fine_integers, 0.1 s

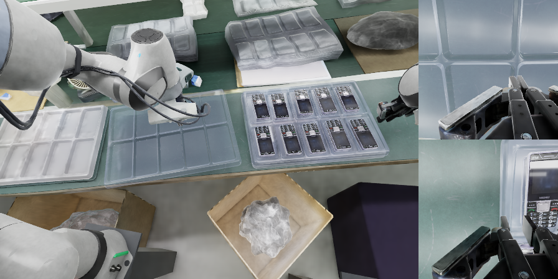R 543 -438 86, 9 2 -100, -22 98 0, 24. L 448 241 85, -1 0 -100, -32 95 1, 4. Camera 74 13 705, 45 16 -88, 17 -98 -9
54296,-43772,8595,-3393,30331,154,2419,44764,24076,8521,5123,-30944,-92,432

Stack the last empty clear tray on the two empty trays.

54304,-43774,8582,-3392,30332,151,2446,44328,24338,9161,5048,-30973,-54,0
